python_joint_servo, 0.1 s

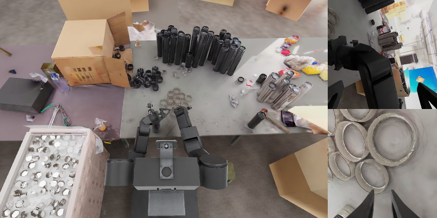R joints -35 -5 11 -56 -56 -60 40, 565 -108 51, 38 20 -90, -77 -46 -43, 22. L joints 13 2 -12 108 69 21 -57, 441 -14 293, 52 -84 -16, -21 -31 93, 99. Camera -153 15 1311, 52 -1 -85, -1 -100 0
right.servo_j([-0.619, -0.080, 0.194, -0.984, -0.977, -1.047, 0.696])
right.gripper.move(0.022)
left.servo_j([0.223, 0.039, -0.217, 1.888, 1.197, 0.374, -0.989])
left.gripper.move(0.099)

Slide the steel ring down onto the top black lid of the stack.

right.servo_j([-0.628, -0.076, 0.196, -0.951, -1.016, -1.042, 0.677])
right.gripper.move(0.023)
left.gripper.move(0.100)
